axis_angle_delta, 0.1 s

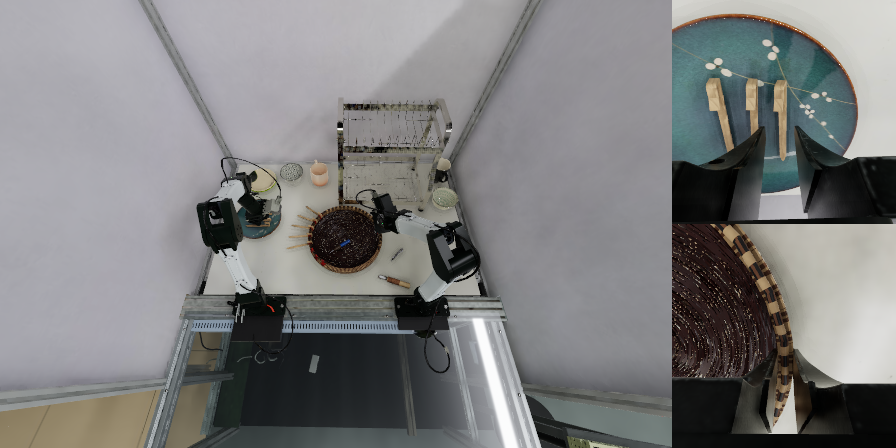R 327 -169 46, 52 10 -85, 21 -98 1, 14. L 362 359 52, -1 -29 -96, -100 -4 2, 28. Camera -190 -4 979, 50 2 -87, 1 -100 -2

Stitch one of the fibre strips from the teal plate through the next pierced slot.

right position: -0.4 -0.6 -0.3; rotation: -0.84 0.54 -0.04 1.8; gripper: 0.0
left position: -0.2 0.0 -1.6; rotation: 0.98 0.05 -0.17 0.5; gripper: 2.6
